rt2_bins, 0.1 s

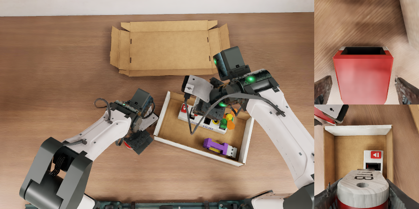R 300 -88 170, 14 40 -90, 94 -35 -1, 46. L 236 118 22, -1 0 -100, -69 -72 1, 79. Camera 33 30 886, 35 1 -94, -1 -100 -1

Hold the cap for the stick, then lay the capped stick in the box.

0 128 128 128 128 128 128 160 128 128 128 128 128 128 44
